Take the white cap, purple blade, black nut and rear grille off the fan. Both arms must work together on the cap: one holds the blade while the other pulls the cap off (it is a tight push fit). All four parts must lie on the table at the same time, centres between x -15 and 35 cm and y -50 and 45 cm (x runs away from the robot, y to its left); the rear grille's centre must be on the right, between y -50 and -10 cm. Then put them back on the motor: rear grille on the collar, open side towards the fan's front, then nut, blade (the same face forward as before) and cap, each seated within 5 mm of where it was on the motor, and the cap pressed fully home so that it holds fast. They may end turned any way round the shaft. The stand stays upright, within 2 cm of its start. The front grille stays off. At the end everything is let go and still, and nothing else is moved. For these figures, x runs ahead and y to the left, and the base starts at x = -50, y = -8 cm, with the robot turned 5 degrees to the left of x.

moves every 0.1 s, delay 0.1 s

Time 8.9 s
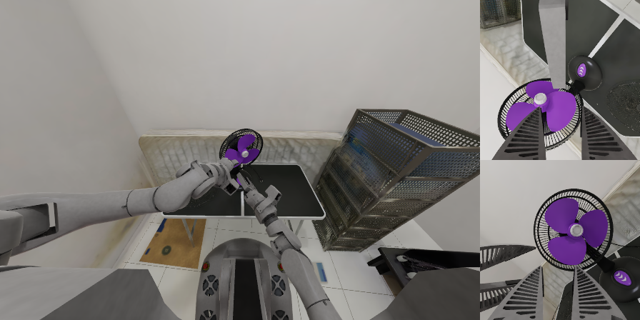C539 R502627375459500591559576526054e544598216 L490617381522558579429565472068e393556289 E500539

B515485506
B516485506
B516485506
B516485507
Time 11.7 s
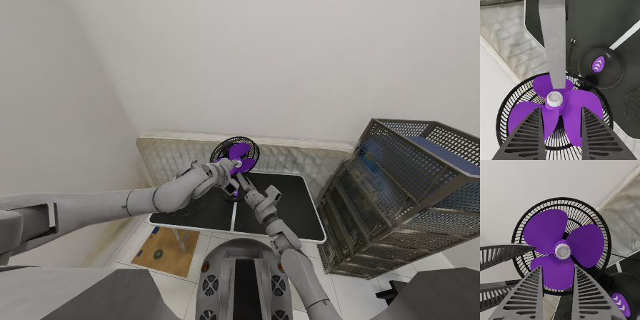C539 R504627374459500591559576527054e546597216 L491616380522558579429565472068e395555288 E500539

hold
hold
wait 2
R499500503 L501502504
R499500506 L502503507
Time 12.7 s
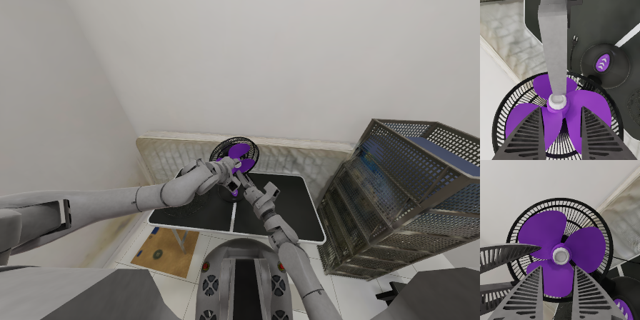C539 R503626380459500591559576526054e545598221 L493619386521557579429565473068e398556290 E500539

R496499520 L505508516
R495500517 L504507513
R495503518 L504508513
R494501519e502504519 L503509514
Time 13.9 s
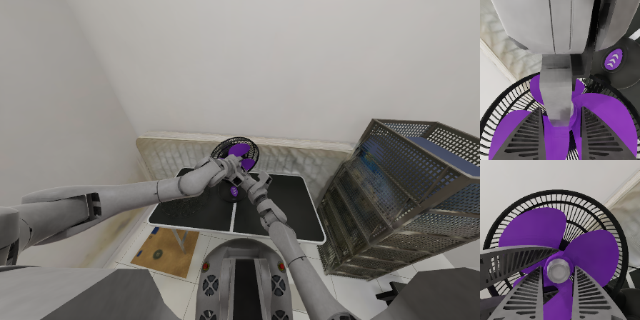C539 R498626396460500591559576526054e544600236 L497625398521557579429565473068e404559296 E500539

R496501505e505502506 L500504503
R499501505 L500504503
R499501503 L500504502
R499501501500500500491 L500503501500500500491
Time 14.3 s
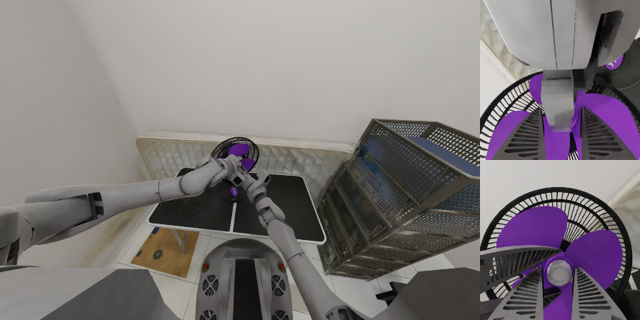C539 R497626398460500591559576526054e545601238 L497626399521557579429565473068e405559296 E500539

R499501500500500500491 L500502500500500500491
R499501500500500500483 L499503500500500500483
R498500500500500500483 L498503500500500500483
R498500500500500500483 L499502500500500500483
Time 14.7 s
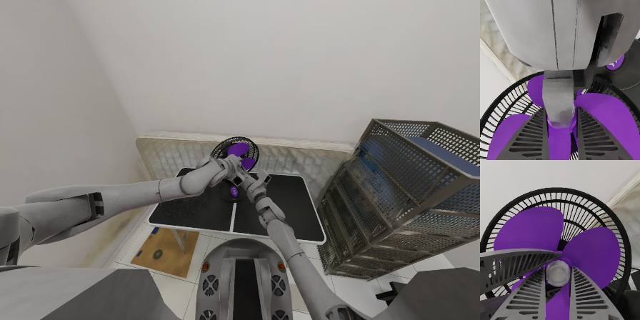C539 R498626398460500592560576526043e545601239 L497626399522557579429565473051e405560296 E500539

R498500499500500500491 L499501500500499500483
R498500499500500500491 L500501500500499500491
R499500499500500500491 L499501500500500500491
L500501500500500500491
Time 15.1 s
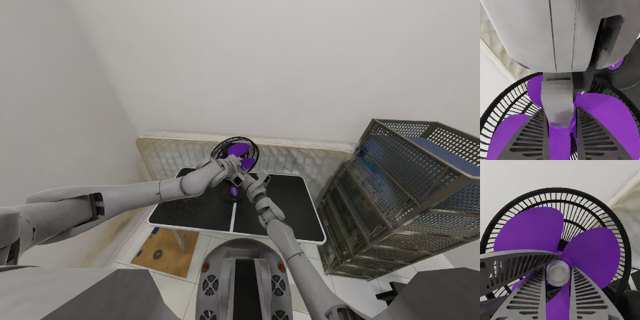C539 R498626398460500592560576526042e544601239 L497626399521557580429565473050e405560296 E500539

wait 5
R500501499
R500501497
R501501496
R501501495
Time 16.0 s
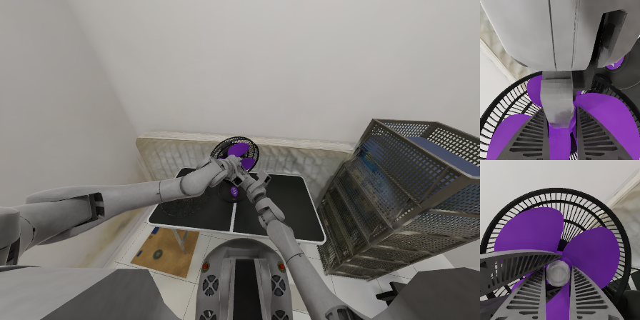C539 R498626398460500592560576526042e544601238 L497626399521557580429565473050e405560296 E500539

R502501495
R502501495
R502501495
R502501496
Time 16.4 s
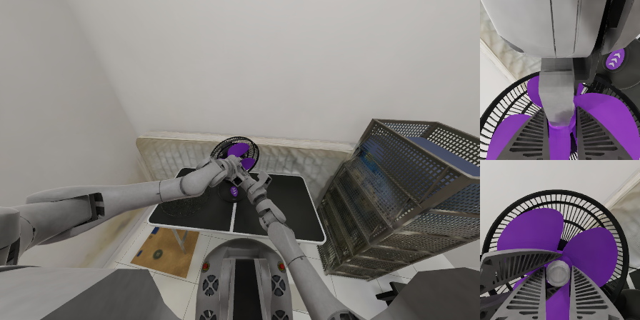C539 R498626396461500592560576526042e545601236 L497626399521557580429565473050e405560296 E500539

R501502496
R501501497
R501501498
hold
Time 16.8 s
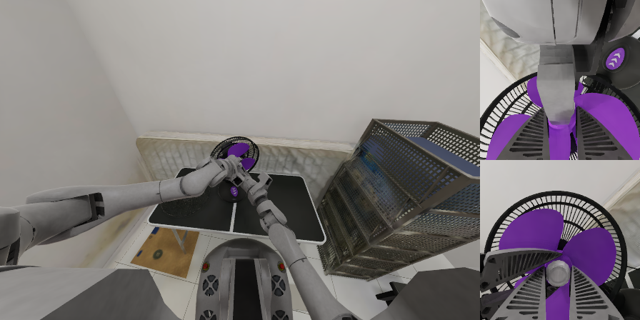C539 R499626395461500592560576526042e545601235 L497626399521557580429565473050e405560296 E500539

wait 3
R501501498
R501501496
R504501489
R509503483
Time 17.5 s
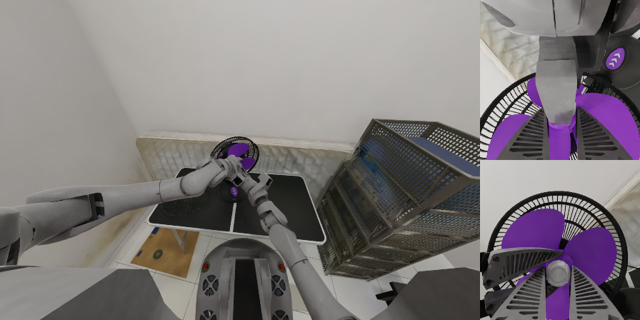C539 R499626394460499592559576527042e546601234 L497626399521556580429565473050e405560296 E500539

R514508478498500496490
R518512475497499493490
R520519477496498488490
R522525481495498485490
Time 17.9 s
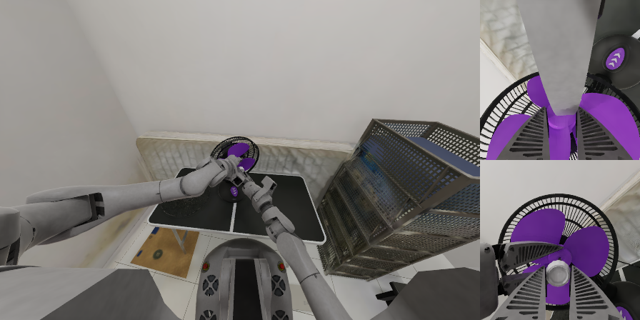C539 R502628385458503591563573527042e551601226 L497626399521556580429565473050e405560296 E500539

R521527485494497482490
R521527488494496481490
R521527489494495481490 L500500499
R521527489495494481490
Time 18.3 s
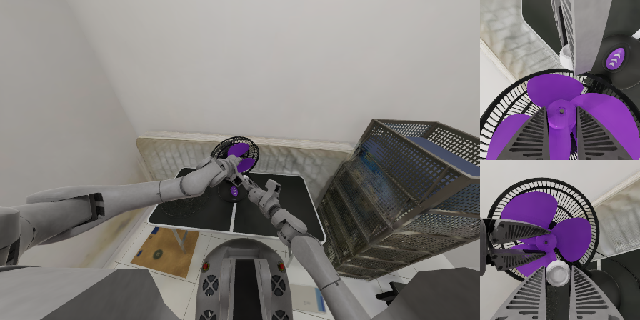C539 R508637378455520587577558526042e561601221 L497626399521556580429565473050e405560296 E500539

R521526489495493481490 L501501497
R521526490495493482490 L501501495
R521524492495493482490 L502501494
R522523493495492482490 L503501494
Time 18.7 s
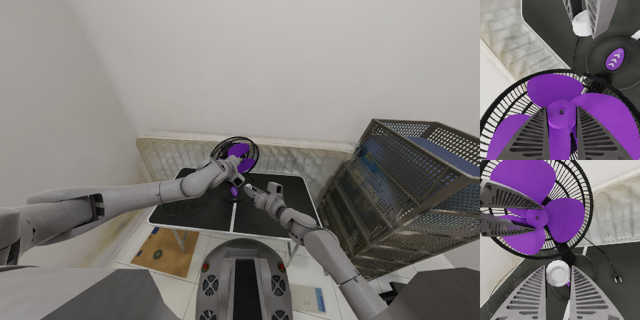C539 R513648372453538579586541531042e571601223 L498626398521556580429565473050e405560296 E500539

R522522494496491482490 L502501495
R523522494496491482490 L502501496
R521522493496490483490 L501501497
R519522492496489484490
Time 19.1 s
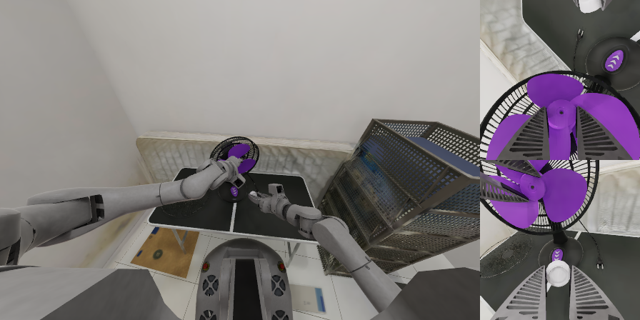C539 R520659367454555570588523541042e581600228 L498626397521556580429565473050e405561296 E500539

R519521493496488484490
R519521494496488484490
R521520495496488485490
R522521495495488486490
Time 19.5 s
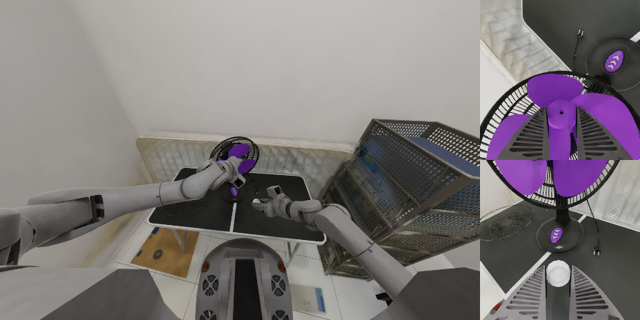C539 R525668361455569557583509555042e591598237 L498626397521556580429565473050e405561296 E500539

R523522496495487486490
R523521497496487486490
R524520499496487487490
R523519499496486488490
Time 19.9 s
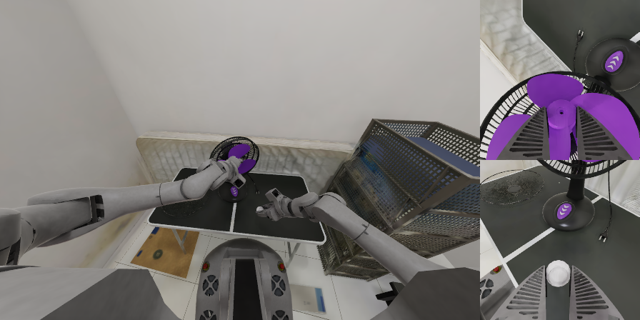C539 R530679355458581541571501570042e599595248 L498626396521556580429565473050e405561296 E500539

R524518501496486488490
R524518501496486489490
R523517502496486490490
R521515504497486491490
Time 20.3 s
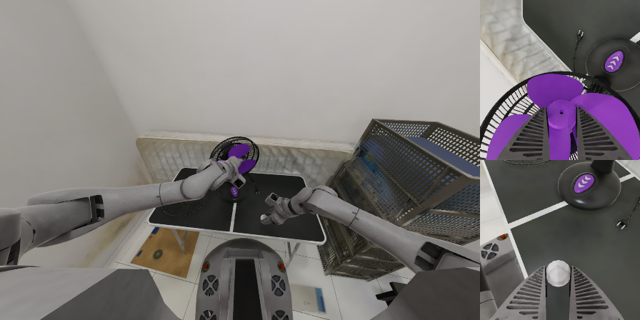C539 R537689349464590524554499584042e603590259 L498626396521556580429565473050e405561296 E500539

R514506510499491494490
R511505511500494496490
R508509506499494497490
R506510504499494497490
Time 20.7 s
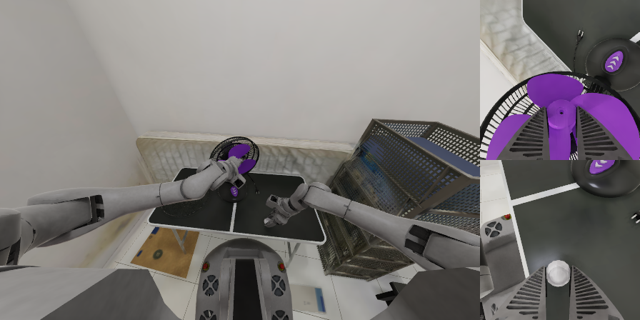C539 R542694348468594515542500591042e604587266 L498626396521556580429565473050e405561296 E500539

R504504508500496498490
R502503507
R502504507501498499490
R502505505
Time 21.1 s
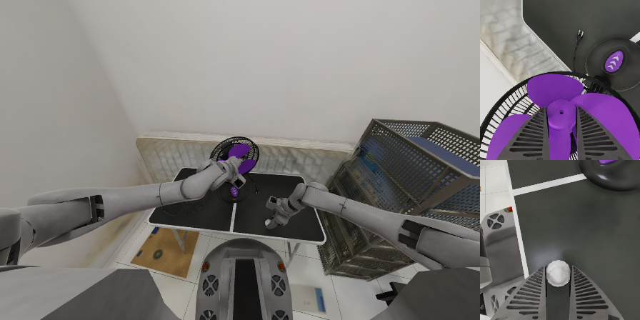C539 R543698347470595511537501593042e603587268 L498626396521556580429565473050e405561296 E500539

R501503506
R501503505501499500490
R501503505
R500502506
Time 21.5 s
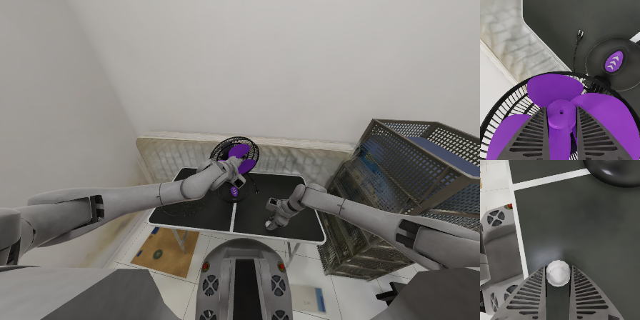C539 R544700347470595510536501593042e602587269 L498626396521556580429565473050e405561296 E500539

R500502506
R500502506
R500501506501500500517
R500500505501500499517
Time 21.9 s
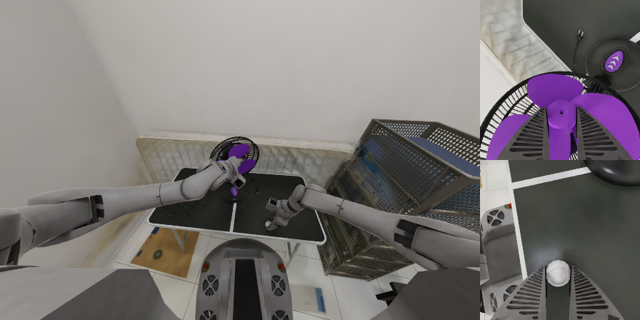C539 R544701347470595510536501593044e602587269 L498626396521556580429565473050e405561296 E500539

R501499505501500499513
R501498506
R500498506
R500499505
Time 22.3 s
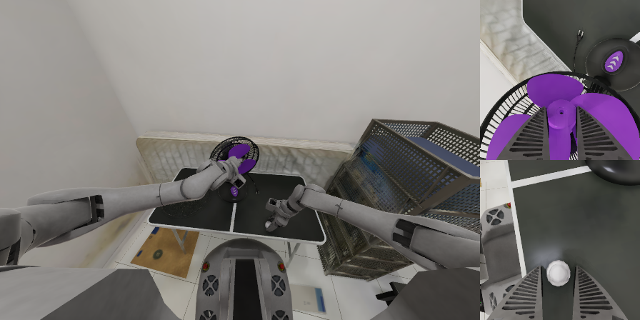C539 R544701347471595510536501593057e601588270 L498626396521556580429565473050e405561296 E500539

R500499504
R501500502
hold
hold
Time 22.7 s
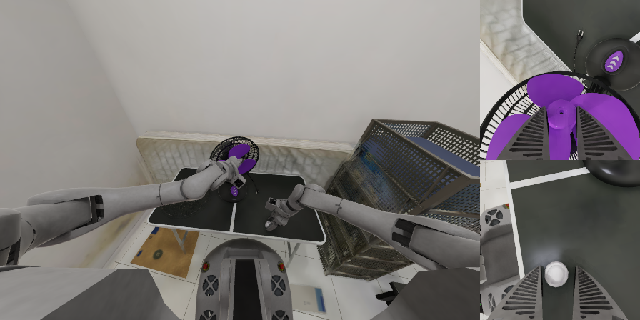C539 R544701348471595511536500593057e601588270 L498626396521556580429565473050e405561296 E500539

hold
L501500499
L501500497
R500495501500499501500 L503500493
R499489501 L505501490
R496480503503497502500 L506501487
R494474506506495503500 L507501485
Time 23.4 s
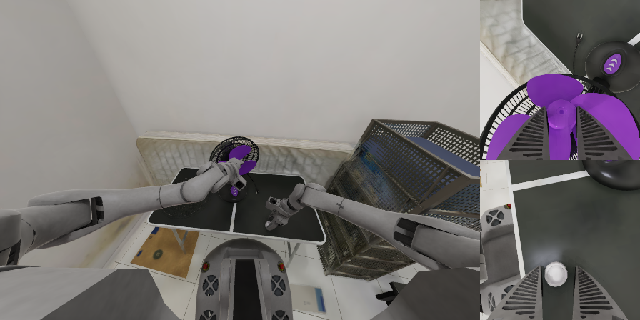C539 R543698349470595512534499594057e603587269 L500626393521556580428565474050e406562295 E500539

R491472506509492505500 L509504483499499499490
R488471508511490506500 L510507481499498498490
R488472508513488506500 L513518480498496494490
R488474509514487506500 L515522483499494491490
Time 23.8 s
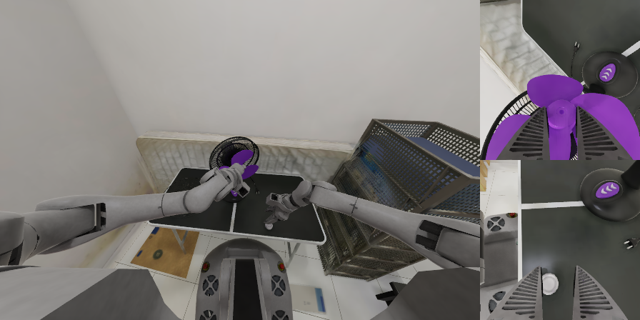C539 R538687353461590521523488597057e610583266 L503630386521558579430565471050e408566294 E500539

R489477507513489505508 L513528487498492489490
R490478506513490505508 L512531490497491487490
R492483504510493504505 L508525493498493489490
R491482504511492503508 L506525493498492488490
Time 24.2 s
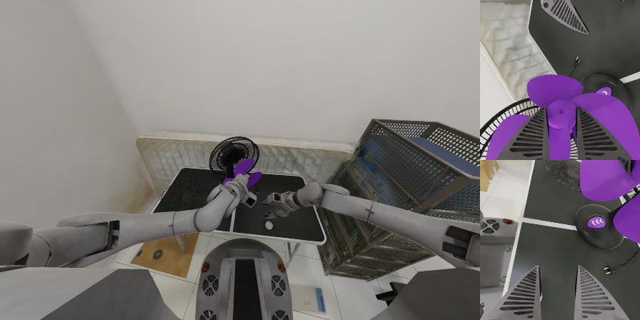C539 R534677357451582530510471595064e615579261 L508642380522558579443573462050e414576289 E500539

R489478507513491504507 L505528492497489486490
R492484503509493503500 L503520493497492490490
R493484504510494502500 L502518492497492490490
R490478508515492503500 L501519492498489486490
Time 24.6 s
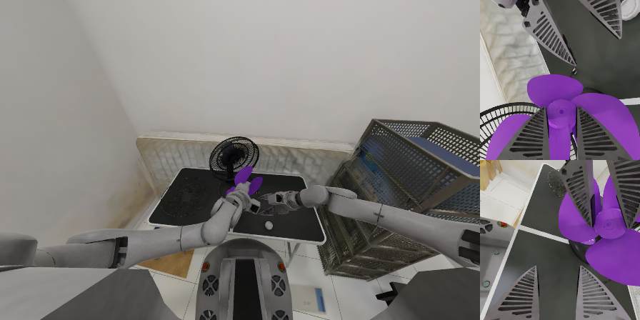C539 R530670360444574537502456590071e618577258 L511651376523558578459578453050e418584283 E500539

R486473508517490504500 L499524487496487484490
R487475508517491503500 L496523484495487484490
R488475510517492503500 L493518485496488485490
R487476510518492503500 L492517484496488485490
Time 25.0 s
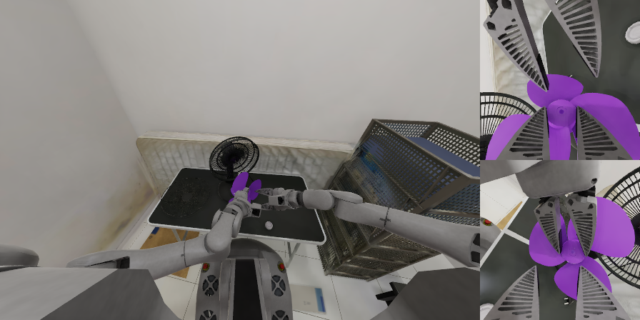C539 R524659364436561546493436576071e620576256 L511660371523558578485582444050e421591273 E500539

R487476512518493502500 L490514484495488485490
R485476512518494502500 L490511483495488484490
R483476513518494502500 L489508483496488484490
R483477514518495502500 L488508482496488485490
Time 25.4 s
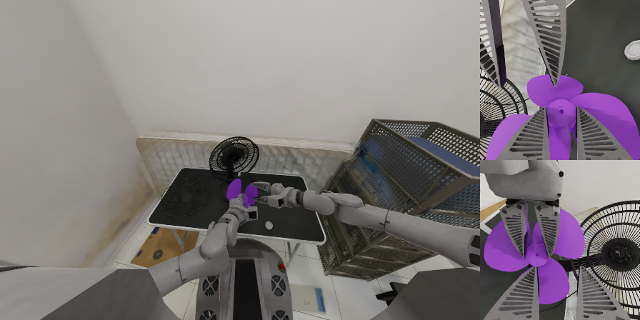C539 R518649370430546554488417555071e619577256 L507665365523558578512578438050e420595260 E500539

R482477516519496502500 L486507483495489485490
R481477518519496501500 L484506484495489484490
R480478519519497501500 L482505485496488485490
R480477522520497501500 L481506485496488485490
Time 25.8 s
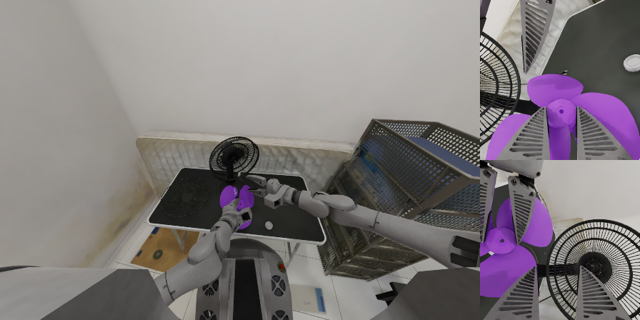C539 R512639376425529560487405530071e614581257 L501668359523559578539568437050e418596246 E500539

R480480524519498501500 L480506486496489485490
R480479527519499501500 L479506487496489485490
R487487518512500501500 L487503492497493491490
R489489517510501500500 L485504494497492491490
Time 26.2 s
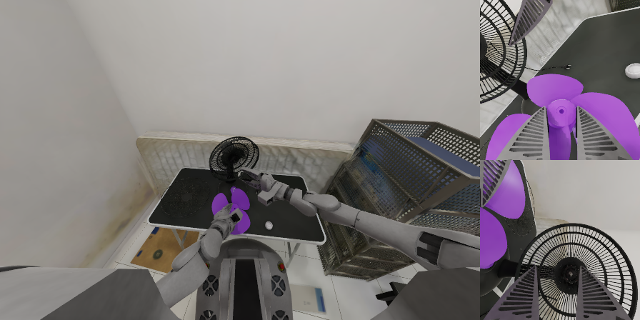C539 R504631385423512563487401504071e607587262 L494671354524559577560554441050e416594233 E500539

R487488519512501500500 L478504496497489487490
R488488518511501501500 L473509494496488485490
R491492513507501501500 L473513492495488486490
R496496507503501500500 L471515494495488486490
